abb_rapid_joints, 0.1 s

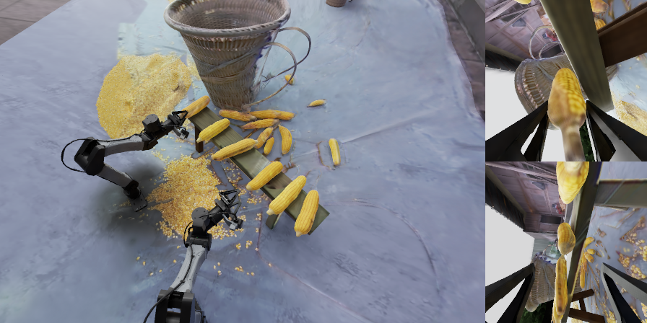R joints 49 90 53 35 43 85, 383 -93 272, 100 9 -3, -2 -12 -99, 95. L joints 15 78 42 34 4 116, 427 454 274, 98 20 -2, -10 43 -90, 53. Camera 189 -399 1102, 32 44 -84, 81 -58 0
T_ROB_R: MoveAbsJ [48.6,90.0,52.6,35.1,43.2,84.8], vmax, fine, tool0;
T_ROB_R: g_MoveTo 94.9;
T_ROB_L: MoveAbsJ [15.1,77.5,42.3,34.1,3.7,116.3], vmax, fine, tool0;
T_ROB_L: g_MoveTo 53.4;

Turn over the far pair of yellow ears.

T_ROB_R: g_MoveTo 95.4;
T_ROB_L: MoveAbsJ [15.1,76.6,42.1,34.5,3.5,116.0], vmax, fine, tool0;
T_ROB_L: g_MoveTo 12.3;
